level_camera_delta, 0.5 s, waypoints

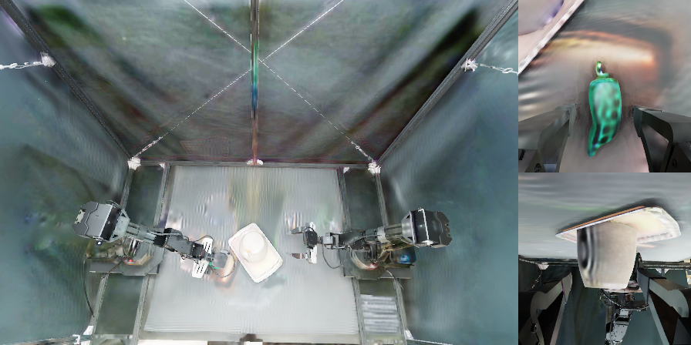R 138 1135 252, -88 48 4, -3 3 -100, 68. L -170 1218 188, 32 94 -8, -23 -1 -97, 58. Camera 1238, 2 89 45, 100 -2 0

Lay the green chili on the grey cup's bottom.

L503507500500500500499
